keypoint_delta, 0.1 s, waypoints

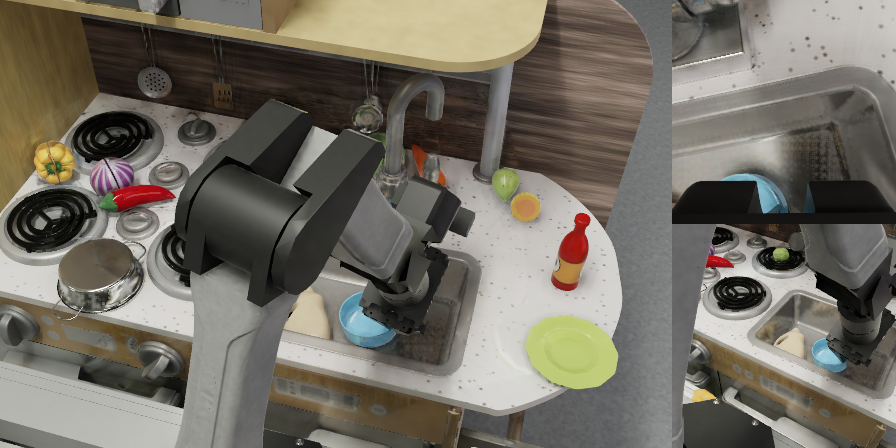R 72 806 632, 16 84 53, 90 10 -43, 6. Camera 829, 0 71 71, 100 0 0

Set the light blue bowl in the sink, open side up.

R501500501481497509518502491
